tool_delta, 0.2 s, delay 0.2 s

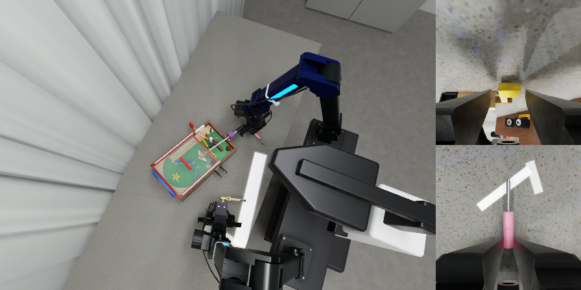R 177 942 336, 10 99 -14, -79 -1 -61, 12. L 14 938 -17, 8 77 63, -99 0 13, 40. Camera 962, 0 96 28, 100 0 0

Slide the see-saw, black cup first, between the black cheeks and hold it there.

R500500500500500500488 L500502511499500500500
